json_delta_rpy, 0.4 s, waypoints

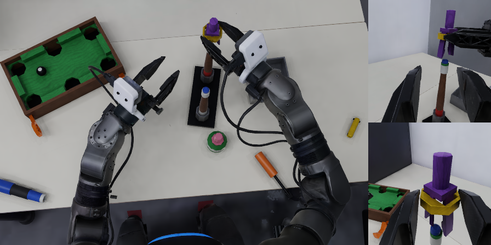R 438 -95 234, 78 62 -1, 62 -78 2, 37. L 386 -1 207, 67 -73 14, -74 -67 9, 38. Camera 75 -3 946, 26 -3 -96, -10 -100 0

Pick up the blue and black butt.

{"right": {"position": {"x": -1.4, "y": 0.9, "z": -15.3}, "rotation": {"roll": -0.6, "pitch": -0.3, "yaw": 0.3}, "grip": 0.00}, "left": {"position": {"x": -0.1, "y": -0.1, "z": 0.0}, "rotation": {"roll": -0.1, "pitch": -0.1, "yaw": 0.0}, "grip": 0.47}}
